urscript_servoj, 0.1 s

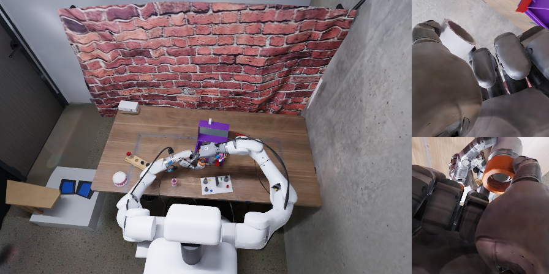R joints -11 -44 -43 -99 -27 55 39, 460 4 224, 18 12 -98, -33 -93 -17, 41, tips -63 -139 235, -61 -192 236, -28 -144 134, -8 -148 132, 10 -153 129. L joints 35 32 39 -60 -17 -59 -32, 463 21 167, -37 -84 -38, 90 -43 8, 43, tips -70 140 220, -71 195 220, -32 146 134, -10 144 129, 6 152 117. Camera -191 -40 1440, 56 3 -83, 8 -100 2
servoj([-0.1901, -0.7734, -0.7453, -1.7292, -0.4725, 0.9588, 0.6879]) # right
rq_move(143) # right
set_thumb([-0.063, -0.139, 0.235]) # right
set_index([-0.061, -0.192, 0.236]) # right
set_middle([-0.028, -0.144, 0.134]) # right
set_ring([-0.008, -0.148, 0.132]) # right
set_little([0.010, -0.153, 0.129]) # right
servoj([0.6053, 0.5616, 0.6830, -1.0420, -0.3047, -1.0277, -0.5562]) # left
rq_move(140) # left
set_thumb([-0.070, 0.140, 0.220]) # left
set_index([-0.071, 0.195, 0.220]) # left
set_middle([-0.032, 0.146, 0.134]) # left
set_ring([-0.010, 0.144, 0.129]) # left
set_little([0.006, 0.152, 0.117]) # left

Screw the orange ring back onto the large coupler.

servoj([-0.1986, -0.7668, -0.7464, -1.7163, -0.4927, 0.9655, 0.6714]) # right
rq_move(255) # right
set_index([-0.060, -0.191, 0.236]) # right
servoj([0.6080, 0.5657, 0.6831, -1.0539, -0.3022, -1.0166, -0.5531]) # left
rq_move(255) # left
